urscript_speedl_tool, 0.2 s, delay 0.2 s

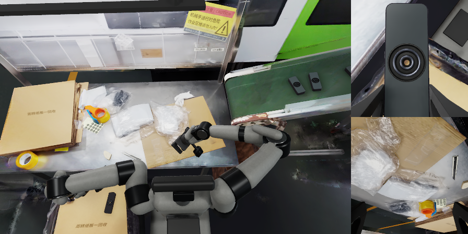R 13 1004 445, -34 89 29, -64 0 -77, 89. L -417 1207 293, 41 85 33, 63 0 -78, 43. Camera 1290, -1 86 51, 100 1 0

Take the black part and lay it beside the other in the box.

speedl(in_tool([0.003, -0.002, 0.002, 0.00, 0.02, -0.01]), a=5) # right
rq_move(0) # right
speedl(in_tool([-0.119, 0.007, -0.039, 0.18, -0.02, -0.33]), a=5) # left
rq_move(255) # left
